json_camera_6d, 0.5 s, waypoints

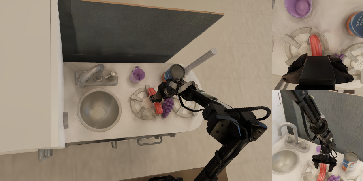R 85 28 779, -28 26 92, 90 -27 35, 46. Camera 765, 29 -26 -92
{"arm": {"position": [0.085, 0.028, 0.779], "rotation": [-0.340, -0.927, 0.158, 0.897, -0.269, 0.352], "gripper": 0.046}}

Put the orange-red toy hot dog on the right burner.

{"arm": {"position": [0.078, 0.030, 0.789], "rotation": [-0.346, -0.926, 0.154, 0.894, -0.275, 0.353], "gripper": 0.046}}
